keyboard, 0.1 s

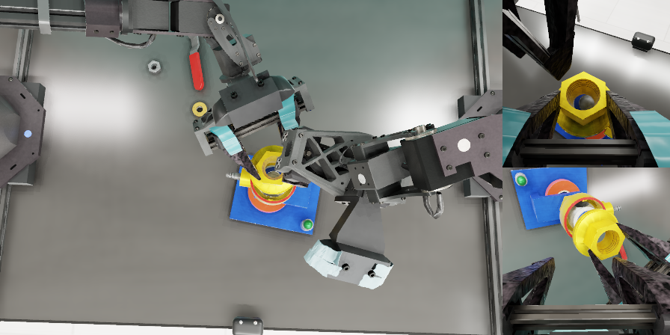R 84 563 96, -34 93 11, -91 -36 22, 61. L 37 601 111, 37 56 -74, -91 8 -40, 44. Camera 811, 1 98 18, 100 -1 0

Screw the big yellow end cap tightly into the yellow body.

R> a2 f1 s2 i1 q1 L> d1 f1 s1 k1 x12
